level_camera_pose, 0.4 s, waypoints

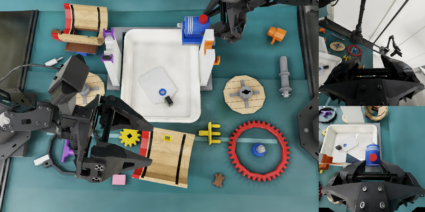R 121 685 455, -71 71 1, 1 -1 100, 46. L -28 459 82, 97 22 -14, 0 -54 -84, 68. Camera 785, -1 95 30, 100 1 0
R530671364429571501501499600046 L493615270597522486500446416068

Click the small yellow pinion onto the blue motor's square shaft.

R530670363430571502502499600034 L474631280590539521530478407069
